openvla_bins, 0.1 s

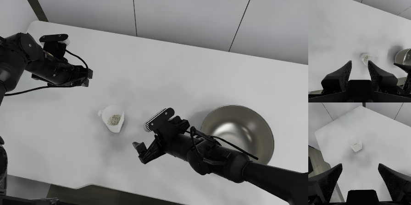R -10 90 757, -54 -9 83, 74 -52 43, 100. L -212 -56 743, 27 23 94, 96 1 -28, 47. Camera 853, 0 -43 -90

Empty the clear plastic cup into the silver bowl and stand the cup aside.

125 128 130 132 127 125 255 128 128 128 128 128 128 115
